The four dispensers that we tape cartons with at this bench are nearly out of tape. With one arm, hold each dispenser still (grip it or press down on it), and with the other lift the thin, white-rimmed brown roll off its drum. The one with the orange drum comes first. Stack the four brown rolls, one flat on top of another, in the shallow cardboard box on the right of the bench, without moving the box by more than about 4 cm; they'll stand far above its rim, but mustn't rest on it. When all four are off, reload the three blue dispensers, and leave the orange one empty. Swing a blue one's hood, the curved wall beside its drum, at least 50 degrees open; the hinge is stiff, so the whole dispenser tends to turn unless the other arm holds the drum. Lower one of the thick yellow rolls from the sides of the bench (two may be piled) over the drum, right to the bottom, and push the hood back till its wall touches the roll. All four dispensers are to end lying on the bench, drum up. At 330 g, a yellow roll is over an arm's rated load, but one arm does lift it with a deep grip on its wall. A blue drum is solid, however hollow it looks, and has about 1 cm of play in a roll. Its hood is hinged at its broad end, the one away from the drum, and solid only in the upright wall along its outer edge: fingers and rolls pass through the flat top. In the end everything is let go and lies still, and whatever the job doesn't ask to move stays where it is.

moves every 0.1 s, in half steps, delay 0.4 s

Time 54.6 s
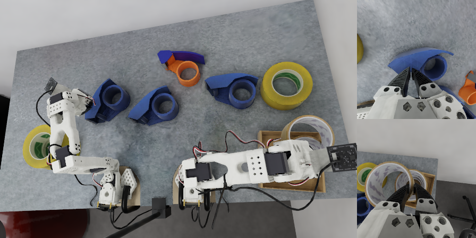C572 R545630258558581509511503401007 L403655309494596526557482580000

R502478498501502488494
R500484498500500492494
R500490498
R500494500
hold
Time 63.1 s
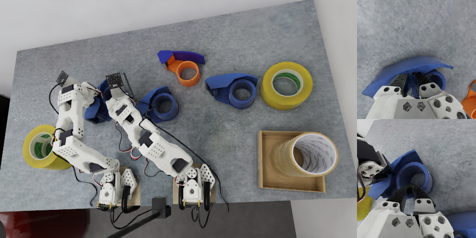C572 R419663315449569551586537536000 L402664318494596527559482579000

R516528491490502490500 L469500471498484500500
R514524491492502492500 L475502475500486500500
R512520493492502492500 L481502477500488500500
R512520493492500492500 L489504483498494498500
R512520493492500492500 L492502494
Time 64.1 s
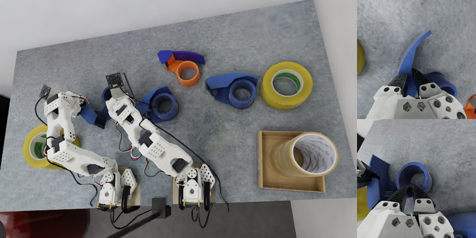C572 R419663315449569551586537536000 L391664311490596525542481589000

R512522493492502492500
R512522493492500492500
R512522491492500492500
R504506496496500496500
R496492500498500500500
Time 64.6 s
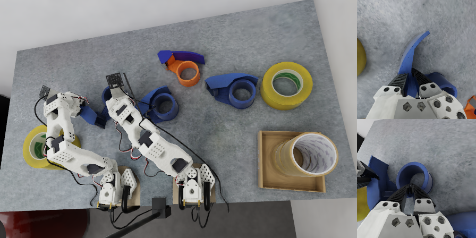C572 R419663315449569551586537536000 L390664311490596525542481589000

R498488498496500496500
R498482498492500492500
R500468496494500494500 L502494504
R498450498 L504486508500504500500
R508438498504504506500 L513466515502512502500
R518426501507512514500 L525450519500518502500
R548430498509530526500 L557456533500542506500
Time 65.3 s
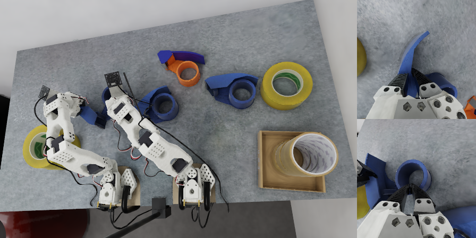C572 R420663314454575547588534533000 L390664311490596525541482589000

R572436497510544535500 L584468542502564508500
R589454486508554536500 L611482533502578510500
R591458478510560541500 L623492528501586512500
R587470470510560541500 L629496514501590512500
R586474466516562543500 L628496500501588512500
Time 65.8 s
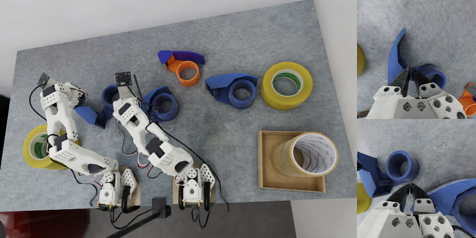C572 R433660308464583543593534514000 L398655315493596526559483579000

R563478471518550537500 L627496486501586512500
R549480476517542531500 L625494476501588512500
R526480491517526523500 L618494463504584510500
R504472508519510515500 L612494457506582508500
R493466518520502511500 L580498462504560508500
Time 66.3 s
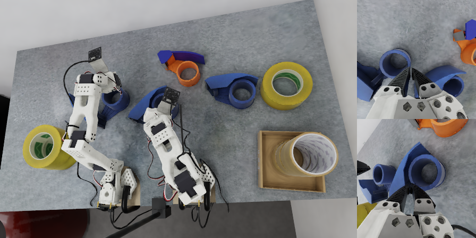C572 R455660299470578555580552470000 L430653319505596529599492512000

R491466520520500509500 L551496472502540504500
R489466518520500509500 L525498485500520502500
R489464520522500511500 L512500493500508500500
R489464520522500509500 L506500496
R493474514514500507500 L506500496
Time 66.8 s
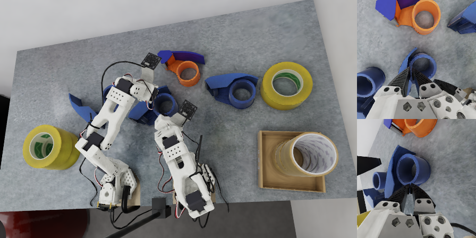C572 R461661295473576559571557458000 L456652311514596525585501448000

R494482510510500504500 L506500496
R496490506506500502500 L504500498
R498492504
R500496502
hold
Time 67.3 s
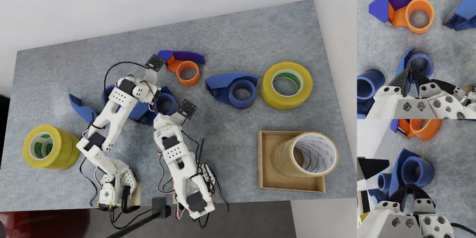C572 R460659296472573563569561461000 L457652310515596525583501444000

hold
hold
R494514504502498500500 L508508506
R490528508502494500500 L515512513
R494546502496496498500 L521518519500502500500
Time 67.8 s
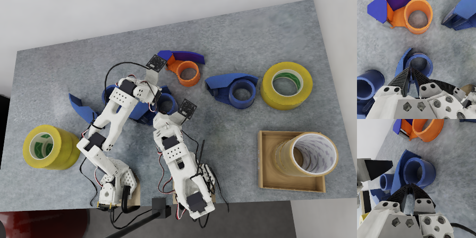C572 R460658297471571564569562462000 L458652309515596524582501443000

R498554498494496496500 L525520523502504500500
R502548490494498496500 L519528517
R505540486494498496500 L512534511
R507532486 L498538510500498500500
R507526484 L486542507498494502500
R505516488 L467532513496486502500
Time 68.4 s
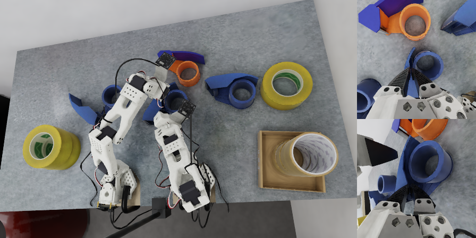C572 R458664300469568567568565465000 L462657313515596523581502441000

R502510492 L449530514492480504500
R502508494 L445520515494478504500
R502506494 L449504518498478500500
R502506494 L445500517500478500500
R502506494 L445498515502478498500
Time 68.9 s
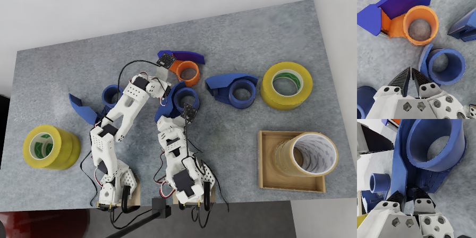C572 R459669298470569566568564465000 L461663317516595527584501445000

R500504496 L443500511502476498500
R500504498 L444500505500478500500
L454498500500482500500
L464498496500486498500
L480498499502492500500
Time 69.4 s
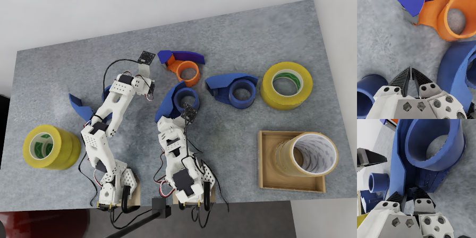C572 R459670298470570565569563464000 L447665321510596525593501462000

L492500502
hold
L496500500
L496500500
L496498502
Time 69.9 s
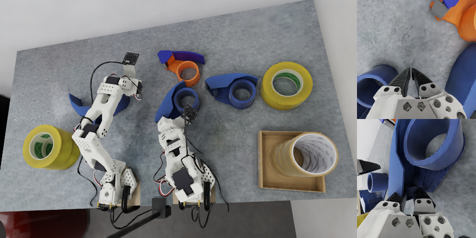C572 R459670297470570565569563464000 L438665321507596526596500473000

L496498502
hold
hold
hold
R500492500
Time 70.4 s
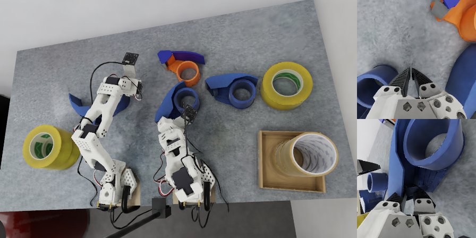C572 R459670297470570564569563464000 L438665321507596526596500473000

R500486502
R500470502 L502488500
R500456502502502502500 L502476500
R512440509506510504500 L510460490498500500500
R528442505502518502500 L519444487500502498500
R552450502504532504500 L538454460500502496529
R570462497504544504500 L555470434498502492529
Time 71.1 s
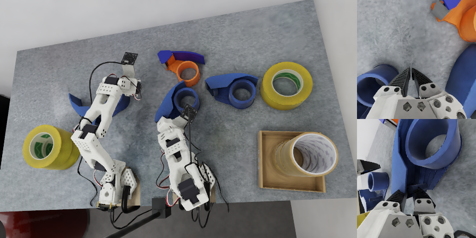C572 R459667297471572563569562463000 L438664320507596526596500474000

R556474495504536502500 L554488414494502492522
R540482494504526502500 L546494410494500492506
R522490495502514502500 L529498431494502494500
R508494498 L516500455
L509500478
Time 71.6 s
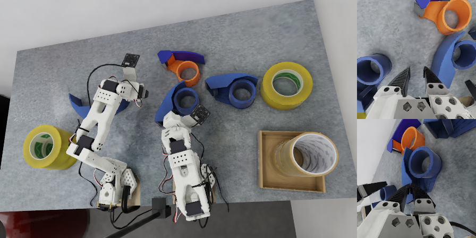C572 R470656296485571569558563449000 L446654310511596526596496473025

L504500494
hold
hold
hold
hold
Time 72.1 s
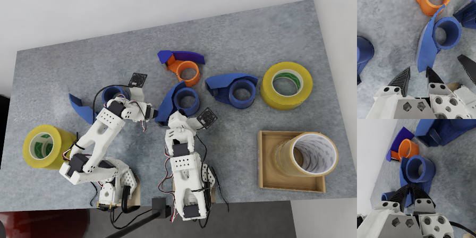C572 R474655296490570571554564444000 L451653298515596523596492472028

hold
L502510498
L504520496
L504536492
L506546492498502500500
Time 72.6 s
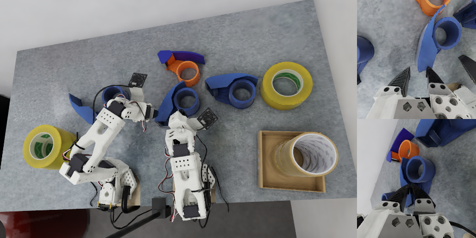C572 R474654296491570571553564444000 L451653298515596523596492473028

L506542490498504502500
L506532490496506502500
L506518492498504502484
L504510494498504502484
L502506496498502502476
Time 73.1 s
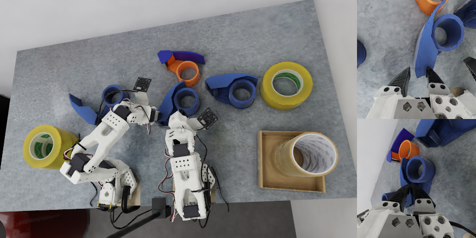C572 R474654296491570571553564444000 L453659297517595525595490472028

L500506496498502502485
L498504498498502502495
L496504500
L486504503502506504500
L476504507502512506500
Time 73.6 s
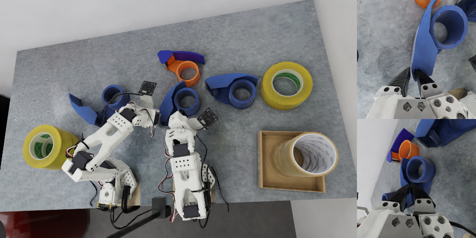C572 R474654296491570571553564444000 L455662296517595524595491469004

R486504503500492500500 L464504508502514510497
R474508505500484500500 L453504512504516510497
R456514504498472498500 L452506508503516512497
R442518503498462498500 L452508504501516512497
R450520498496468498500 L454506504501516512497
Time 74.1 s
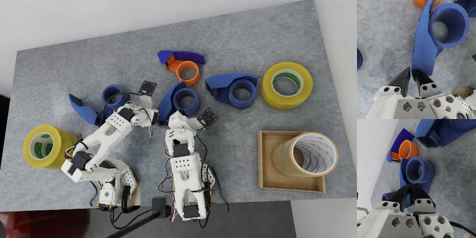C572 R474654296491570571553564444000 L453662297517595525592494461003

R464518494496478498500 L454506502501516512497
R480512495496488498500 L460506498500512510497
R494510498 L466508496498510508497
R498506500 L480504497498506506525
R498504498 L488502497498498502525
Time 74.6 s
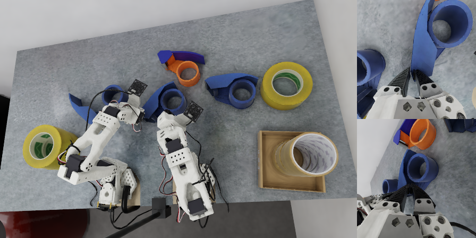C572 R463656297474569568565564460000 L441662300512595528584505446003

L490492500498498502519
L490484502498496502505
L498464506
L503444512500498500500
L535448528500500496472
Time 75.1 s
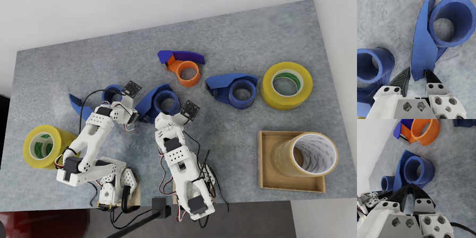C572 R462657296473570566567563461000 L436663300509596528581509442025

L566458537500502494472
L595478532496506492484
L609490529498506492500
L585498518498504494500
L556496509498502496500
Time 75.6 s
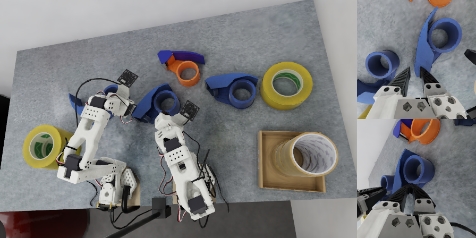C572 R461657296473570565567563461000 L439653304510596527582508444008

L524498503
L508500500
hold
hold
hold
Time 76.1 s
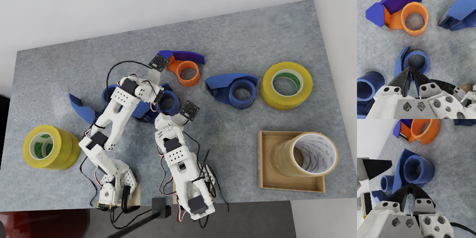C572 R461657296472570565567563461000 L460650309516596525581502441000

R495510514 L500508510
R491522526 L501516520500498500500
R493538520 L507522526
R495544514 L515524533
R500544502 L511532529
R504536492 L503536520
R509536484494500496500 L497540514500498500500
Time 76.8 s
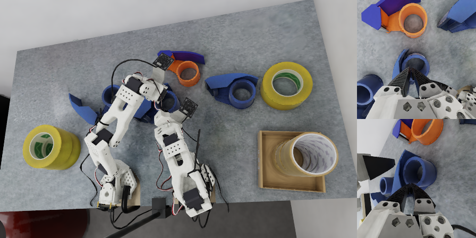C572 R460660300472569566567564462000 L462653311515596523580502441000

R511538478490500496500 L494542508498498502500
R511536476484500493500 L473530511496492502500
R511532474482500491500 L457516518498484502500
R513532475480500491500 L447508520500480500500
R513532475480500491500 L443504517500480500500
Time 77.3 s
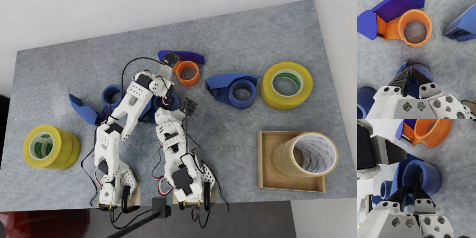C572 R458664304469560574564571469000 L464661317516595525581502442000

R513532475480500491500 L441500513498478500500
R513532475480500491500 L443498513500480500500
R513532473480500491500 L442498507502480500500
R511532474480500491500 L442498503502478498500
R513532475480500491500 L450502498500482500500
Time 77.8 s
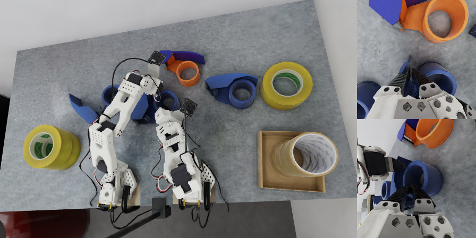C572 R458664305468559575563572470000 L453665320511596524589501454000

R513532475480500491500 L460500496500486500500
R513532475480500491500 L476500497500492500500
R513532475480500491500 L490500500
R513532475480500491500
R513532473480500491500
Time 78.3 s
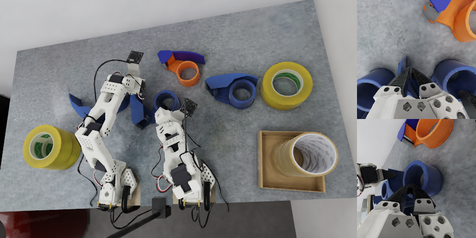C572 R458664305468559575563572471000 L440665321507596525595500470000

R513532475480500491500 L496500502
R513532475480500491500 L496500502
R513532475480500491500
R513532475480500491500
R511532472480500491500
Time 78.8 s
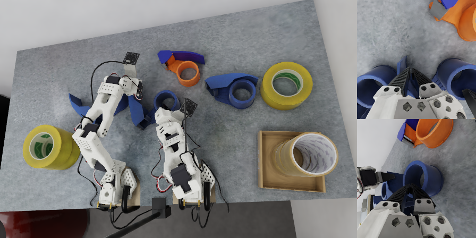C572 R458664305468559575563572471000 L438665321507596526596500472000

R513532475480500491500
R507516486488500493500
R502498498496500498500
R504498492488500493500
R507500486480500491500
R512482495484504491500
R516464505488506493500
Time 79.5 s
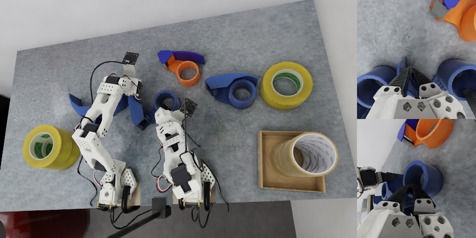C572 R458664305469559574563571470000 L438665321507596526596500473000

R539448528490520490500 L504494500
R564438547490530490500 L508486502500504500500
R588452546487536487500 L518466503502510500500
R602470541481540487500 L526446507506514500500
R613482529476540489500 L548438510518534501500
